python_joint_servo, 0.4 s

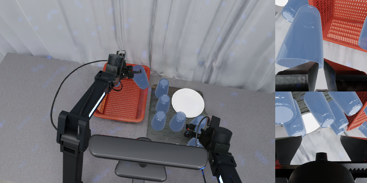R joints -5 67 30 -3 -19 18, 329 -226 192, 72 25 -64, 6 90 42, 82. L joints -12 121 102 -21 12 -19, 570 91 248, 67 -36 -65, 12 92 -38, 9. Camera 2 22 1048, 49 3 -87, 10 -100 2
right.servo_j([-0.094, 1.177, 0.521, -0.046, -0.327, 0.308])
right.gripper.move(0.082)
left.servo_j([-0.216, 2.114, 1.783, -0.366, 0.203, -0.337])
left.gripper.move(0.009)

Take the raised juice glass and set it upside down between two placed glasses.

right.servo_j([-0.089, 1.254, 0.574, 0.079, -0.536, 0.570])
right.gripper.move(0.083)
left.servo_j([-0.193, 1.931, 1.457, -0.056, 0.418, -0.639])
left.gripper.move(0.000)
